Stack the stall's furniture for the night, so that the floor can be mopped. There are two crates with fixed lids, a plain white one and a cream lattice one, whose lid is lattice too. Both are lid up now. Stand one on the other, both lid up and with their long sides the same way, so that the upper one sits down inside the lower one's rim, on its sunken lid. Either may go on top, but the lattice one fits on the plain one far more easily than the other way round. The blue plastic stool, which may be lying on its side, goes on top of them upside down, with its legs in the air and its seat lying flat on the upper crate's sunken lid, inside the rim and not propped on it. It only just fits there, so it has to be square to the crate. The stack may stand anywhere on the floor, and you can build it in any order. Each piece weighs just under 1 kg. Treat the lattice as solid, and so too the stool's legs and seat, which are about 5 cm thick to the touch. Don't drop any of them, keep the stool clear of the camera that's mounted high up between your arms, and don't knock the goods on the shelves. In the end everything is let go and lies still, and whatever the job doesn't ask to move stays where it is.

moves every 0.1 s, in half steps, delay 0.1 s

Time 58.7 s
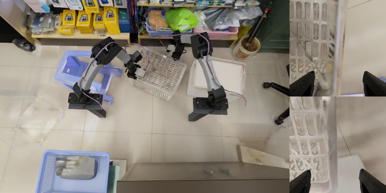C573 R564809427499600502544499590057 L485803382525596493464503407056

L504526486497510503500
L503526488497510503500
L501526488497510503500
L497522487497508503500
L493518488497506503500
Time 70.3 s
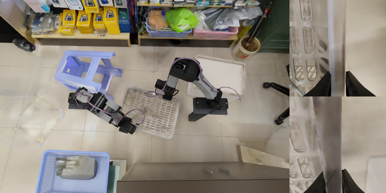C573 R541808339499600503529497596016 L472808281522598498474504403016

R499520456500488500490 L533518432496488493490
R496532470498488501490 L527524447493488494490
R493538486498488501490 L524528465493490494490
R494544492498490501490 L524534473493490494490
R494538492498490501490 L523530475494490492490
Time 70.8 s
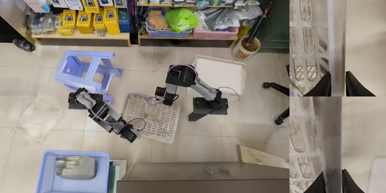C573 R542814334499600504528497596016 L473814275522598499475505403016

R496530491498490501490 L526522472492490492490
R499524489496488499490 L529516470492490492490
R501522490496488499490 L531512471490490491490
R498522491494488498490 L528512472490490491490
R500522492494490498490 L528512472490490491490
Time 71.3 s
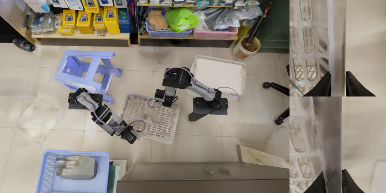C573 R541819333499600505528496596016 L473819274521598500475506403016

R500522492494488498490 L530512473490490491490
R500516492494488498490 L530506473490490491490
R502512492494490498490 L530502475490490491490
R500510494496490501490 L529498477492492492490
R500508494496490501490 L529498477492492492490
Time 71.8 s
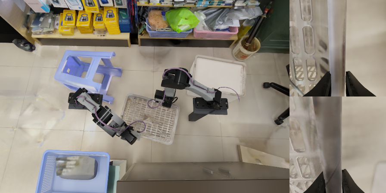C573 R541820332499600504527496596016 L473820273521598500476505403016

R500508494496490501490 L528498479492492492490
R497508495496490501490 L527498478492492492490
R499506496496490501490 L524498481492492492490
R499504498498490501490 L521496483492494492490
R499504498498492501490 L521496485492494492490
R499502498498492499490 L520496487492494492490
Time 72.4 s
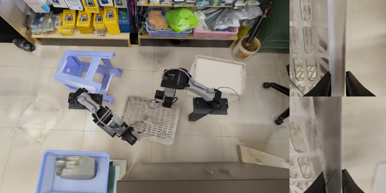C573 R541821332499600503527497596016 L474821272521598500477505403016

R499502498498492499490 L518498488494494492490
R501502498498494499490 L515498490493496494490
L515498490495496495490
L515498492495496495490
L514498493497498495490
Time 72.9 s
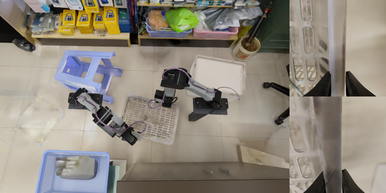C573 R541822332499600503525498597016 L474820271522598498479503402016

L511498497
L511498497
R500496500500498500540 L511498497
R500494500500500500540 L509498496
R499494504502506501531 L509498496
R496494514506520502500 L509498496
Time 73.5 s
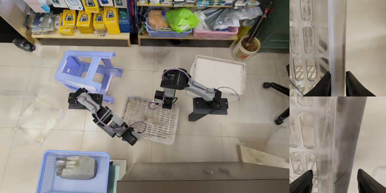C573 R541822329499600499513502599054 L474820271522598498479503402016

R497472520508524500500 L509498496
R494448521510526501500 L509498496
R489414524510528501500 L509498496
R481392526511528505500 L509498496
R511410536510528501500 L509498496
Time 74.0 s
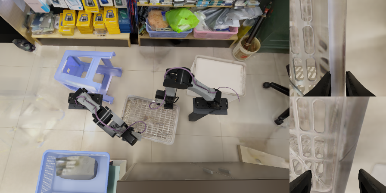C573 R542812329499600498512502599055 L474820271522598498479503402016

R546436543510528494500 L509498496
R572464546507528489500 L509498496
R583482553507530488500 L509498496
R576488556509526490500 L509498496
R566494561512524495500 L509498496
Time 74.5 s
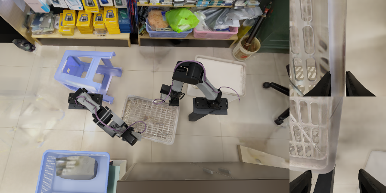C573 R558805332506600494513505599055 L474820271522598498479503402016

R539494554515522498500 L509498496
R539496556517522498500 L509498496
R544498561519522499500 L509498496
R563500565518522496500 L509498496
R555498556518524494500 L509498496
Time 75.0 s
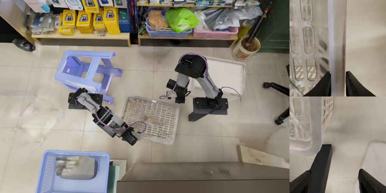C573 R569805338507599492514506599055 L474820271522598498479503402016

R556498552519520493500 L509498496
R560500553519518493500 L509498496
R581500555517520490500 L509498496
R566500549517522490500 L509498496
R569498543516518488500 L509498496
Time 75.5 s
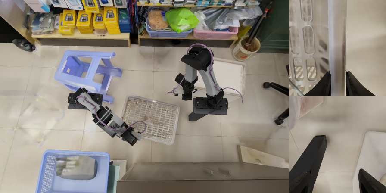C573 R580805343509599494515505599055 L474820271522598498479503402016

R574498542516516488500 L509498496
R594496542514520485500 L509498496
R578496535514520485500 L509498496
R578494533512516485500 L509498496
R584492535513514483500 L509498496
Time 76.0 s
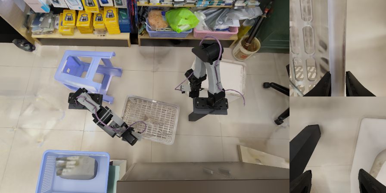C573 R591804346510599494513504599055 L474820271522598498479503402016

R602490536513518483500 L509498496
R611486534511518480500 L509498496
R609484533511514480500 L509498496
R609480535512512478500 L509498496
R611480534512512478500 L509498496
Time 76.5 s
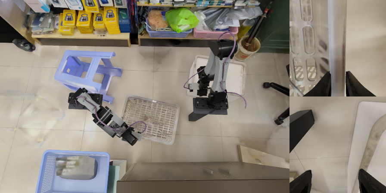C573 R610803350512599495516503599055 L474820271522598498479503402016

R614480531510512478500 L509498496
R615480527508512477500 L509498496
R588484526508514479500 L509498496
R591486524508514477500 L509498496
R596488520506516477500 L509498496
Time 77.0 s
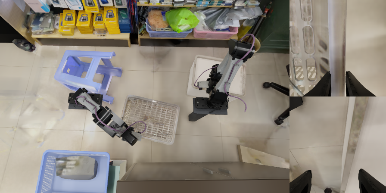C573 R623802353515599497512501599055 L474820271522598498479503402016

R607490518506520477500 L509498496
R595490515504522478500 L509498496
R579500513504520478500 L509498496
R565508503501520480500 L509498496
R557516495499522481500 L509498496
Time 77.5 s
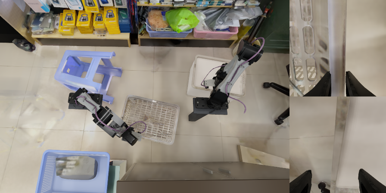C573 R636803356519598499509500600055 L474820271522598498479503402016

R556514492499526481500 L509498496
R554508498503528480500 L509498496
R552506497503528480500 L509498496
R549504495503528480500 L509498496
R549506495503530482500 L509498496
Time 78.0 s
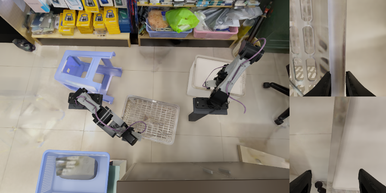C573 R640806357521598498507500600055 L474820271522598498479503402016

R549504495503530482500 L509498496
R547504494503530482500 L509498496
R539500492503530482500 L509498496
R534496490503530482500 L509498496
R532494488500530484500 L509498496
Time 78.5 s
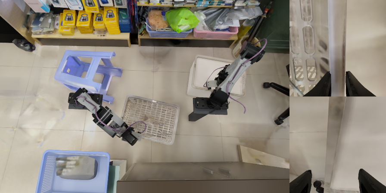C573 R642808358522598499507499600055 L474820271522598498479503402016

R532494490502532484500 L509498496
R532494490502532484500 L509498496
R526494488502530486500 L509498496
R519496491503526488500 L509498496
R512498495502522492500 L509498496
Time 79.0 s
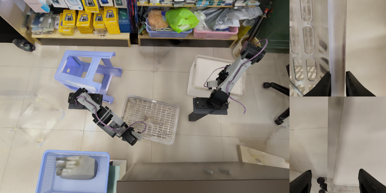C573 R645807356526596496513500599055 L474820271522598498479503402016

R505500497503516497500 L509498496
R502500499502512499500 L509498496
R500500500502508501500 L509498496
L509498496
L511498497
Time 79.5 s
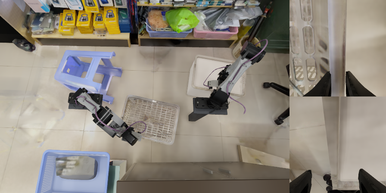C573 R646807356529596496521498598055 L474820271522598498479503402016

L509498496
L509498496
L509498496
R497514495 L509498496
R496526491 L509498496
R497542489 L509498496
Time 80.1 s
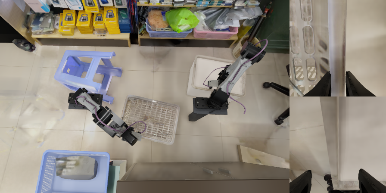C573 R646809355528596495522499598055 L474820271522598498479503402016

R500544494502500499500 L509498496
R503534503505498497500 L509498496
R507528512507498496500 L509498496
R509522513507498496500 L509498496
R508522510507498498500 L509498496
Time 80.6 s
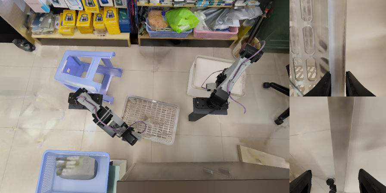C573 R645816354528596495523499597055 L474820271522598498479503402016

R504520507 L509498496
R504518507 L509498496
R502518509 L509498496
R502518509 L509498496
R502514509 L509498496
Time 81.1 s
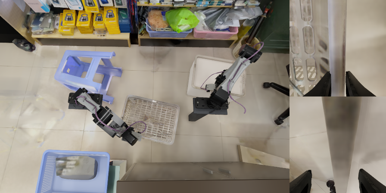C573 R645821353528596495523498597055 L474820271522598498479503402016

R500508506 L509498496
R500502506 L509498496
R500502506 L509498496
R499502504 L509498496
R499502504 L509498496
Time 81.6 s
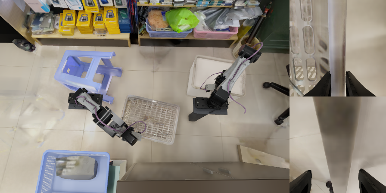C573 R646821354529596496523498597055 L474820271522598498479503402016

L509498496
L509498496
L509498496
L509498496
R498500499499500502460 L509498496
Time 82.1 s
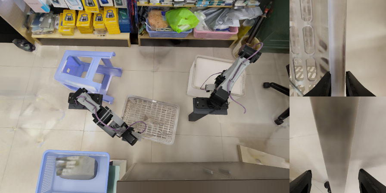C573 R646822354528596497521497598055 L474820271522598498479503402016

R498500499498500499460 L509498496
R499500498498500499463 L509498496
R499500498498500499484 L509498496
R499500496498500499486 L509498496
R499500496498500499486 L509498496
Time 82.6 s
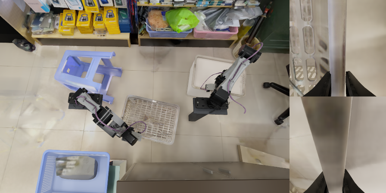C573 R646822355529596498521496598016 L474820271522598498479503402016

R499500496498500499486 L509498496
L509498496
L509498496
L509498496
L509498496
L509498496
L509498496
L509498496
L509498496
L509498496
L509498496
L509498496
L509498496
R501480502502500499490 L509498496
R504460507507500496490 L509498496
R500430516512502495490 L509498496
R499406533517502492490 L509498496
R479402563523504492490 L509498496
R462410602532506490490 L511498497
R454436626538510489490 L509498496
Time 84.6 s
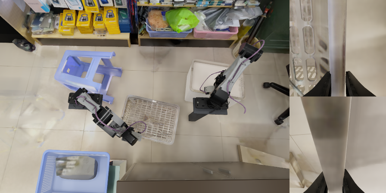C573 R635808347526595486516510598016 L474820271522598498479503402016

R448458631542518491490 L509498496
R452472616539524494490 L509498496
R446478601535528495490 L509498496
R439478596532530496490 L509498496
R438480593532528496490 L509498496
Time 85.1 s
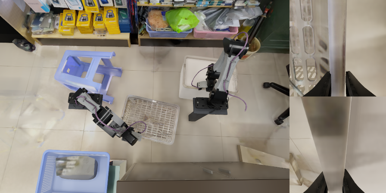C573 R623806354528595486517509598016 L474820271522598498479503402016

R430480597534528497490 L509498496
R426482600534528497490 L509498496
R426482598534528497490 L509498496
R420482597533528499490 L509498496
R417484587532528498490 L509498496
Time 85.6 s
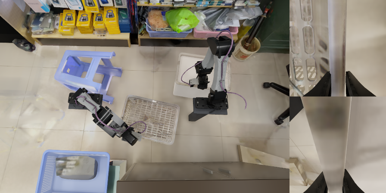C573 R608806360528595487522507597016 L474820271522598498479503402016

R421484580528526497490 L509498496
R416484573525526498490 L509498496
R413486568523526498490 L509498496
R418486559521526497490 L511498497
R415486556519526497490 L509498496
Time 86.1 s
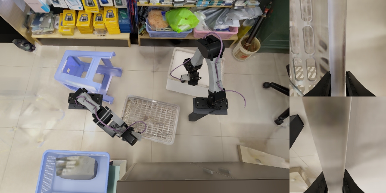C573 R590806367528595488529503596016 L474820271522598498479503402016

R413484555519526497490 L509498496
R417482554519524497490 L509498496
R413480553519524497490 L509498496
R409480552518524496490 L509498496
R414478549518522494490 L509498496
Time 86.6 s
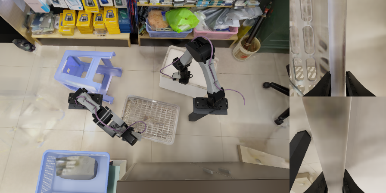C573 R575807370527595487536503593016 L474820271522598498479503402016

R411476545516522494490 L509498496
R411474540516522494490 L509498496
R417472538514522493490 L509498496
R416472535514522493490 L509498496
R415468533514524493490 L509498496
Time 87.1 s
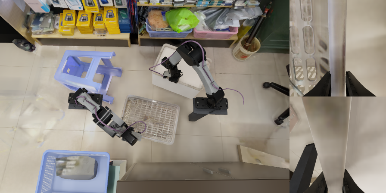C573 R556808373526596486543502590016 L474820271522598498479503402016

R419468530515522492490 L511498497
R416470529513522491490 L509498496
R414472527513522491490 L509498496
R420474526513522491490 L509498496
R425488523513520491490 L509498496
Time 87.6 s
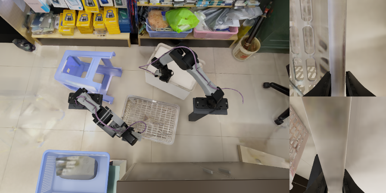C573 R539811375524596485550501587016 L474820271522598498479503402016

R434498522511520490490 L509498496
R445504520511518490490 L509498496
R466488518509516490490 L509498496
R481484518509514490490 L509498496
R490486520506510491490 L511498497
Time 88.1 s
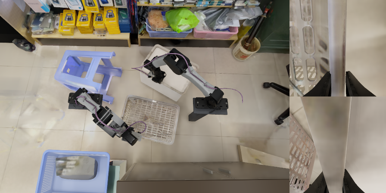C573 R530818376524596484555500584016 L474820271522598498479503402016

R493494519504508493490 L509498496
R496498515503506495490 L509498496
R497500512503504497490 L509498496
R495500511 L509498496
R495500511 L509498496
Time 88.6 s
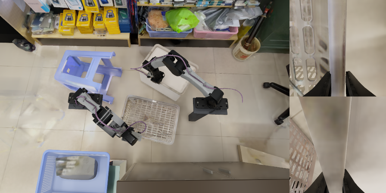C573 R529821376526595485556498583016 L474820271522598498479503402016

R491502512500504500490 L509498496
R491506510 L509498496
R491508510 L509498496
R491508510 L509498496
R492508508 L509498496
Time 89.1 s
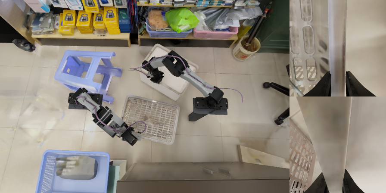C573 R529821376527595484556498583016 L474820271522598498479503402016

R494508509 L509498496
R491508510501504504490 L509498496
R491508510501504504490 L509498496
R492508508501504504490 L509498496
R494508509503504505490 L509498496
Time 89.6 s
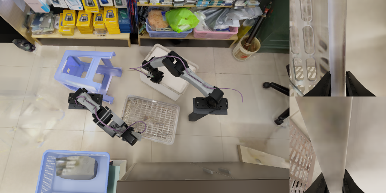C573 R529821376528595484556498583016 L474820271522598498479503402016

R494508509503504505490 L509498496
R497502505501502502540 L509498496
R500494500500500500540 L509498496
R500494500500500500531 L511498497
R496490499 L509498496
R490466499 L509498496
